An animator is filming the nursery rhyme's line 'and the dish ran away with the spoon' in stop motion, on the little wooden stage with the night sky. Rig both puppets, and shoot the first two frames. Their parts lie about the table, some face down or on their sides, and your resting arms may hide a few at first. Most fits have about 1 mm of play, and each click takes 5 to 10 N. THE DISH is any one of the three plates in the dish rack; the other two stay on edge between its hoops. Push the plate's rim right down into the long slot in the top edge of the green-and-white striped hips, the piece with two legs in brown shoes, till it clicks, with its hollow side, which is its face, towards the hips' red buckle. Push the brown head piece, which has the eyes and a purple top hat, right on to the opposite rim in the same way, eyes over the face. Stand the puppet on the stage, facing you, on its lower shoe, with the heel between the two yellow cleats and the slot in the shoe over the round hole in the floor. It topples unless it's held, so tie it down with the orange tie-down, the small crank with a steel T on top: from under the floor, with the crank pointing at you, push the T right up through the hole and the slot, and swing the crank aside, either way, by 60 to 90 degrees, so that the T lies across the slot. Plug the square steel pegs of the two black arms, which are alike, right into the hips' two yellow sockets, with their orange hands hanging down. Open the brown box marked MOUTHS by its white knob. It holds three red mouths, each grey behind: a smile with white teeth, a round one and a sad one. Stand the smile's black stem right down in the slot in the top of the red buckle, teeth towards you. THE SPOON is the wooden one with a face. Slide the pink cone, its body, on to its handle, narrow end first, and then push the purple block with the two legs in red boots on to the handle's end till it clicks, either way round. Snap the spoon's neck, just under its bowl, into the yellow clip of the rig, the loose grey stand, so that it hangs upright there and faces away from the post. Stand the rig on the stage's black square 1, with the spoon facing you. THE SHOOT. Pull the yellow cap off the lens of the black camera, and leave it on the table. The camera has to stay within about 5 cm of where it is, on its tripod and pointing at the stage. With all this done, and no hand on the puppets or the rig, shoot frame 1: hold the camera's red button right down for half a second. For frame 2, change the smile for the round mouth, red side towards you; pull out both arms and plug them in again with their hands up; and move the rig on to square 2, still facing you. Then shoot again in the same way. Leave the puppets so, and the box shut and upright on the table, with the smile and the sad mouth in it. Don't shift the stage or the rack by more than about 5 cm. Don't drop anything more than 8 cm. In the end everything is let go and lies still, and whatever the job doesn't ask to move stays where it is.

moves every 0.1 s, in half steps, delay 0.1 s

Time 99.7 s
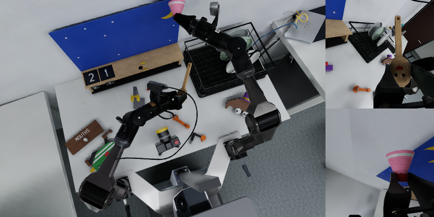C573 R507649379414501551526587541028 L514690322571542556568439459048

R487562508491498495490 L469456534498480476490
R489554500493498495490 L473450539498480474490
R493542495495498496490 L480454538498484476490
R494536492494498498490 L484460539497486478490
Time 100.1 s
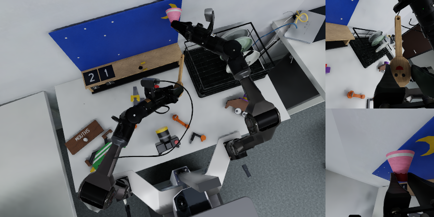C573 R505659379414507550529588537028 L511684327570534562564431466048

R497522490 L488472534496488482490
R499510485 L492480529495490483490
R500500483 L493486525496492486490
R502496484 L494488523498494489490
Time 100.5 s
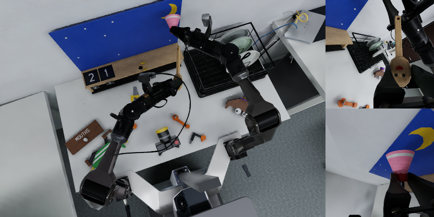C573 R505665378414510549530589534028 L510679332570528566559425470048

R502494484 L495488521497494490490
R502496484 L495488520499496491490
R502496484 L495488520499496491490
R501496485502500501490 L496490518499496491490
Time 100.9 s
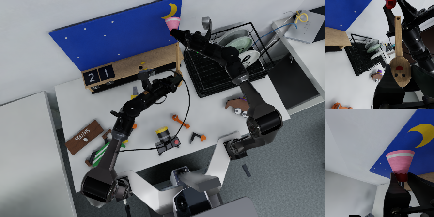C573 R505666375414510549530589535028 L510677335570525567555421473048

R501492490 L495494513499496496490
R500492494 L495496509
R500492494 L494498506
R501494496 L494500504
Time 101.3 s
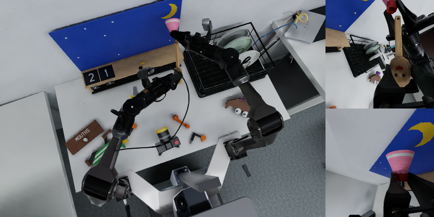C573 R505666374414510550530589535028 L510676337569523568553420474048

R501494496 L494502504
R501494496 L494502504
R499494496 L497502503
R499496497
hold
